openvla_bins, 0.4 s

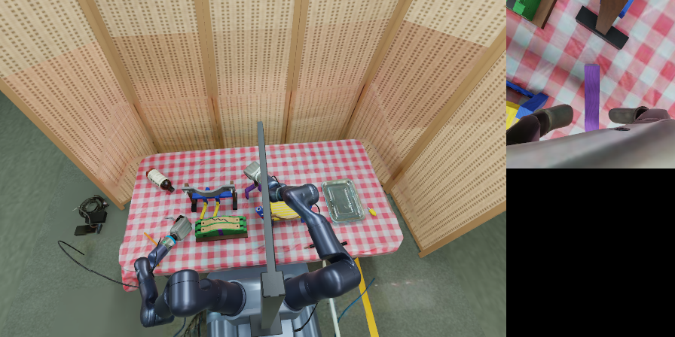R 0 65 1337, -11 62 77, -57 -68 46, 36, tips -11 90 122, -27 120 149, -30 76 98, -43 78 82, -58 81 72. L -370 292 1325, -38 14 91, 76 -51 40, 37, tips -2 89 122, 15 118 148, 17 78 90, 32 83 76, 51 85 69. Camera 1282, -2 -56 -83

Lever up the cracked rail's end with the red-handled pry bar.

128 128 128 128 128 128 107 128 128 128 128 128 128 128 128 128 128 128 128 128 128 128 125 129 140 128 120 117 91 128 128 128 128 128 128 128 128 128 128 128 128 128 128 128
